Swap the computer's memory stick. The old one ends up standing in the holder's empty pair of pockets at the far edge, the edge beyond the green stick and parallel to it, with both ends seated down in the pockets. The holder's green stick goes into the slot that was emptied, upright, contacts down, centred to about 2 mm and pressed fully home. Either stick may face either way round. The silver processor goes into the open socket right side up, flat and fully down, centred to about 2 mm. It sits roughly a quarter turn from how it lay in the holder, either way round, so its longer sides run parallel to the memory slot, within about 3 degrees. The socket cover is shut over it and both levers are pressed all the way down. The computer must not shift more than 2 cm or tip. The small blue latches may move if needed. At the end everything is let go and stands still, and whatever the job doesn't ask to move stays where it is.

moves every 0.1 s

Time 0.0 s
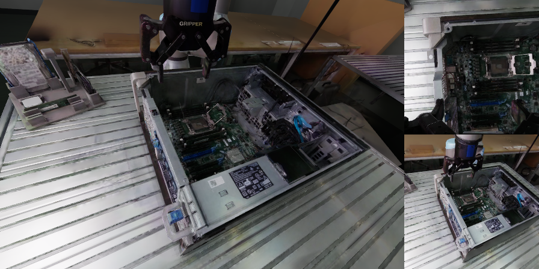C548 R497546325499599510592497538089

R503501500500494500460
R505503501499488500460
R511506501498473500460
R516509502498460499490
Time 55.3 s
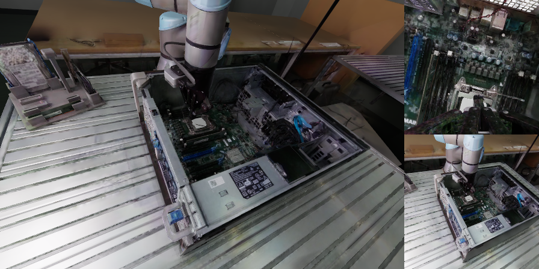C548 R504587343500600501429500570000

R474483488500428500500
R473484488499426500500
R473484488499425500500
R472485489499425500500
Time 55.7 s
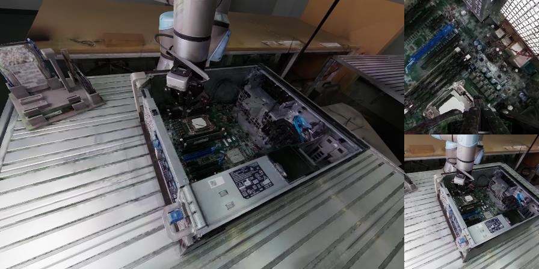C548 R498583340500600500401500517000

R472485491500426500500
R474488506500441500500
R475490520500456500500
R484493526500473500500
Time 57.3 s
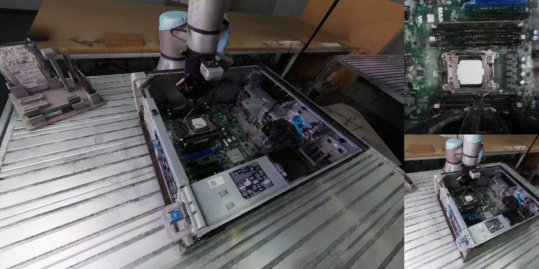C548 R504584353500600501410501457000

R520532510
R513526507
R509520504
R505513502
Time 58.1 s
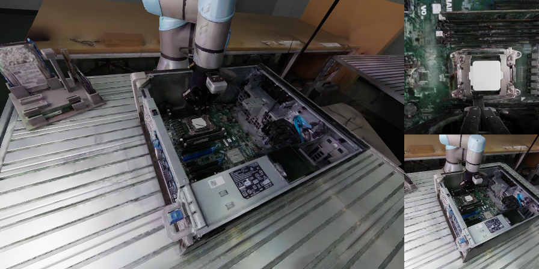C548 R509594356500600501410501457000

hold
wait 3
R500492500
R500484500
R500470487
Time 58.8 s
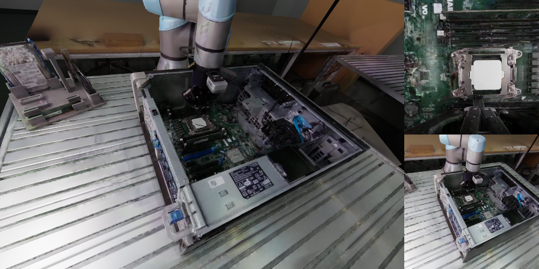C548 R510593356500600501410501457000

R501459474
R505460456
R509463442
R512479442
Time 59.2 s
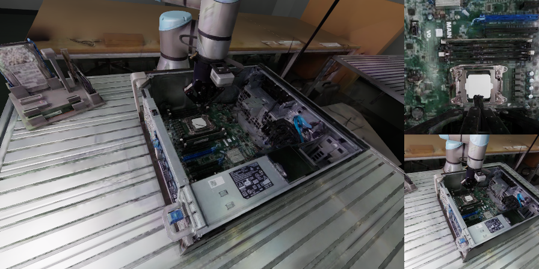C548 R510584349500600500410500457000

R513494446
R509507461
R505515474
R499522483
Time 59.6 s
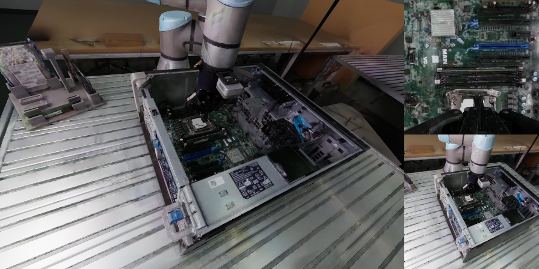C548 R513584337500600501410500457000

R494526488
R493526492
R492526495
R494521497
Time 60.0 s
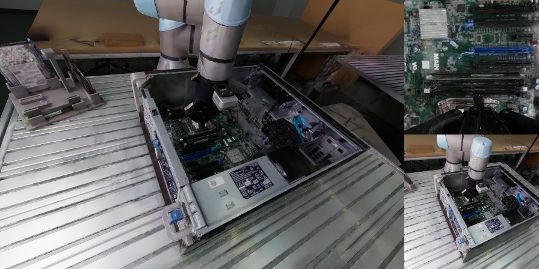C548 R512589335500600500410500457000

R496516498
R497511499
R498507499
R499505499
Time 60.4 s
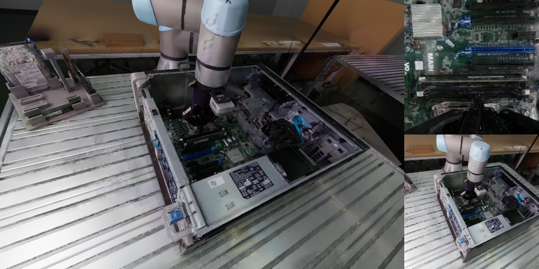C548 R511593334500600500410500457000

R499504499
R499503500
hold
hold
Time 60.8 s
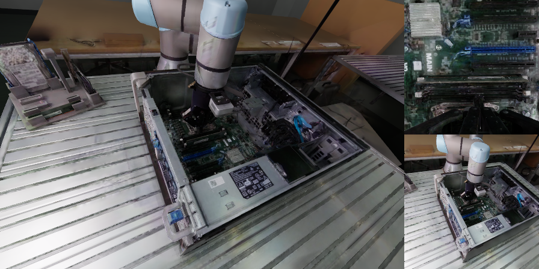C548 R511594334500600500410500457000

hold
hold
hold
R500491499500500500540
R500481499500500500540
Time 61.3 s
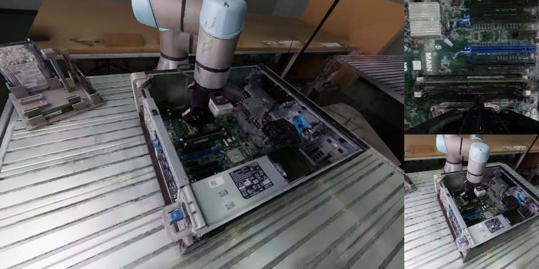C548 R511594334500600501410501457000

R499461505500500500540
R497442510499500500540
R495436518499500500540
R494435525499500500540
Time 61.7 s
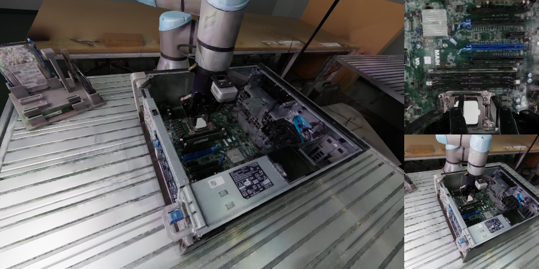C548 R510585336500600501410501457038

R494446526499500500540
R494457524500500500540
R496469518500500500540
R497478513500500500534
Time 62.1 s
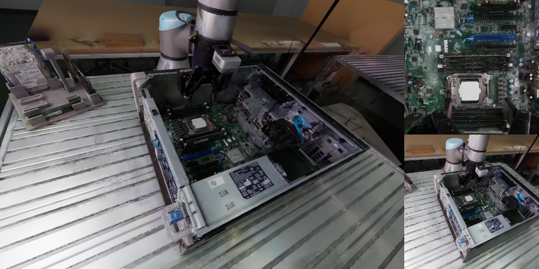C548 R509572342500600500410501457070

R498486508500500500519
R499491504499500500511
R499495502499500500508
R500497501
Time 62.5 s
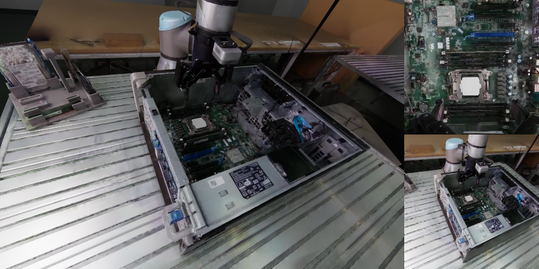C548 R508569344500600500410501457089

R500498500
hold
hold
hold
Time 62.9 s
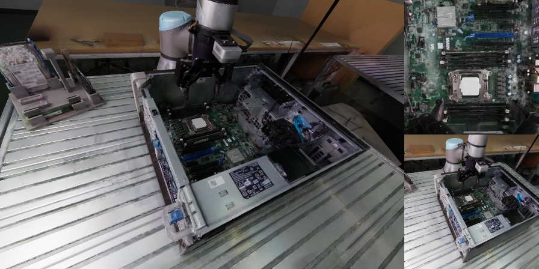C548 R508569344500600500410500457089

hold
hold
hold
hold
